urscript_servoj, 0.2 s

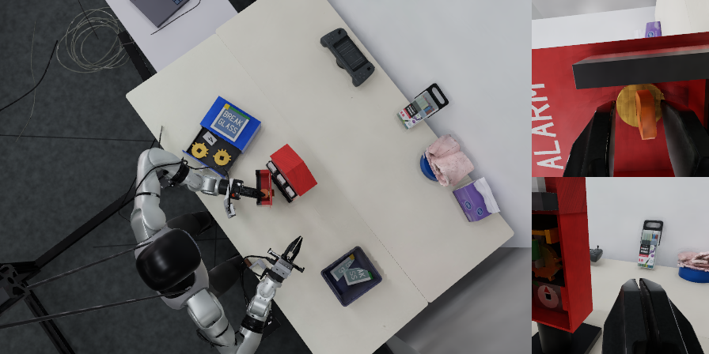R joints 0 -55 11 -32 46 -8 -12, 313 -149 205, 92 34 16, 35 -94 1, 0. L joints -59 65 -89 -20 27 20 33, 308 29 138, 67 -74 -1, 6 6 -100, 27. Camera 229 -99 1504, 9 12 -99, 80 -60 0
servoj([0.0000, -0.9587, 0.1852, -0.5628, 0.8072, -0.1364, -0.2110]) # right
rq_move(255) # right
servoj([-1.0296, 1.1262, -1.5492, -0.3440, 0.4665, 0.3450, 0.5735]) # left
rq_move(172) # left

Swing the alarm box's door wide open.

servoj([-0.0910, -0.9574, 0.2450, -0.5084, 0.8587, -0.1451, -0.0343]) # right
servoj([-1.0296, 1.1262, -1.5492, -0.3440, 0.4665, 0.3474, 0.5735]) # left
rq_move(169) # left
